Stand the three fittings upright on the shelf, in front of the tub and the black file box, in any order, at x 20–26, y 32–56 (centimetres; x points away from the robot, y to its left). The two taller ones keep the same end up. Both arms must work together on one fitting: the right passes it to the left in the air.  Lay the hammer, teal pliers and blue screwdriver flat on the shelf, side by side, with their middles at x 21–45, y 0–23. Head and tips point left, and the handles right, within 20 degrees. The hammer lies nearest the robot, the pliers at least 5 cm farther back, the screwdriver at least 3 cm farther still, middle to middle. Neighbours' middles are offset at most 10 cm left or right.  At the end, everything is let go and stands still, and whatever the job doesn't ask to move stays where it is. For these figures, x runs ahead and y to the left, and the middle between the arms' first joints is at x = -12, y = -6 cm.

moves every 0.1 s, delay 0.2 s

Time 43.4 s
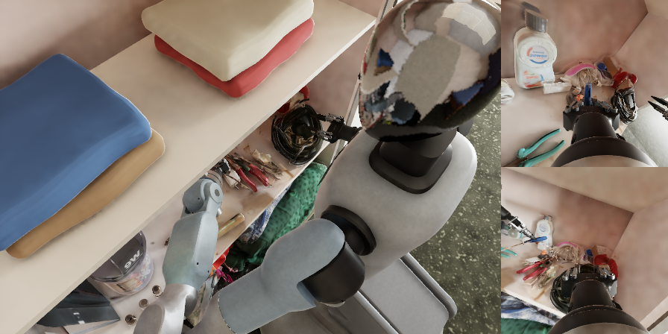C557 R551741456422524558549466580042e664655439 L477752420509557582590460518023e464694270

L489497480507512517490
L495498491505512519490
L496499495504511520490
L497498498505510520490e501499497
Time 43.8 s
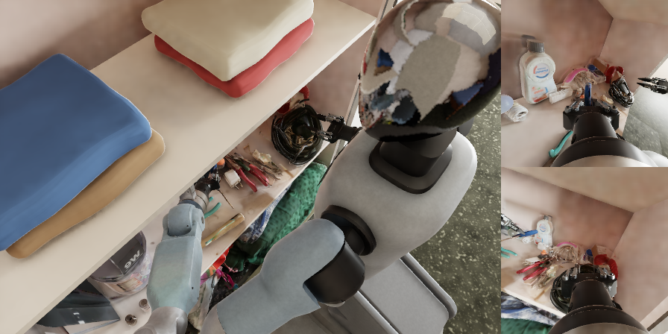C557 R551741456422524558549466580042e664655439 L473748410515548586598480495023e464684259

L497498497504510520490e502499496
L498498497504511519490
L498497497505511520490
L497499497504510520490
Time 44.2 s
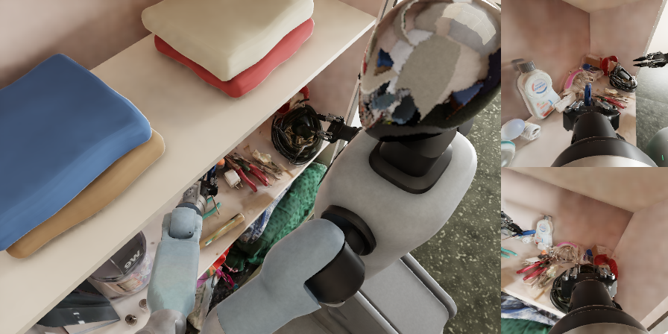C557 R551741456422524558549466580042e664655439 L471748409514548587597510479023e464683258

L497499497504510520490
L497497498504510519490
L497498497504509518490
L497499498503506513490
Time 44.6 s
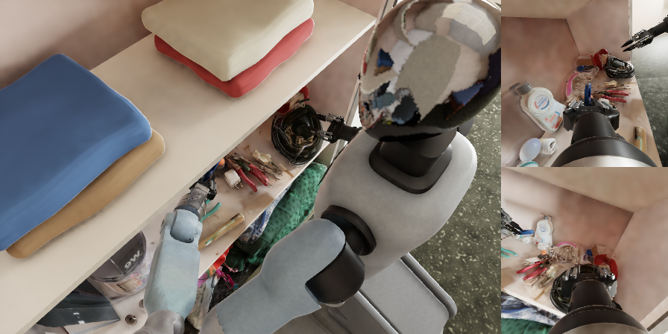C557 R551741456422524558549466580042e664655439 L470747408514546588585539466023e464681257

L498499499502504508490
L499499500501502504490
L498499500
hold
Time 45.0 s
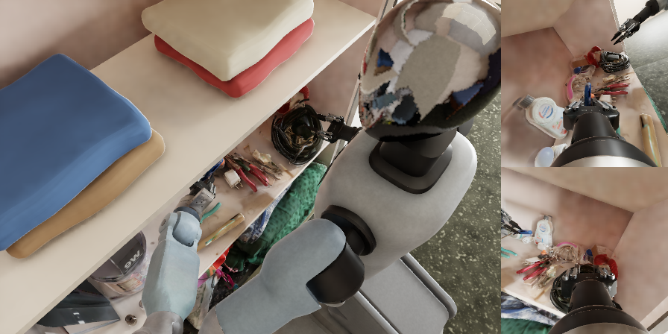C557 R551741456422524558549466580042e664655439 L470747407514545588574554461023e463679256

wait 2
L499500501500501501490e500501501
L500503504499503502490e499505505
L501506509497506503490e499511511
L501510514496508505490e499517517
